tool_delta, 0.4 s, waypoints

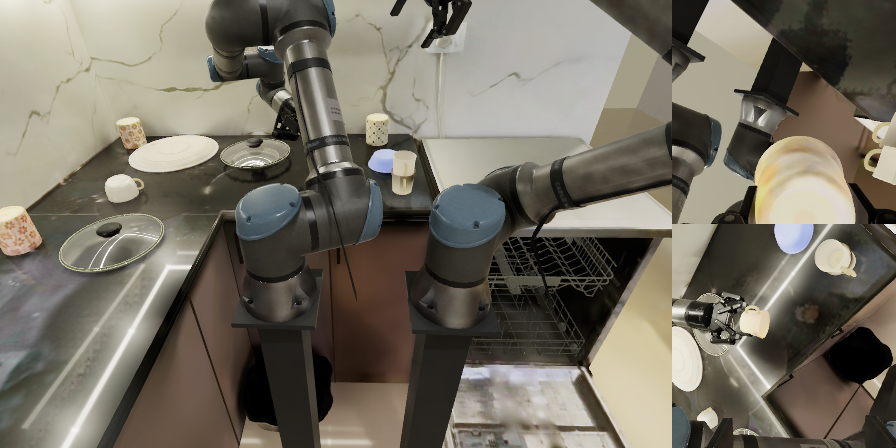R 134 122 805, -40 85 35, 57 53 -62, 87. L -54 428 1038, 57 26 -78, 68 37 63, 62. Camera 579, -1 57 82, 100 3 0

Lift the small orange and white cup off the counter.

R500500500500500500501 L392426492499424486460
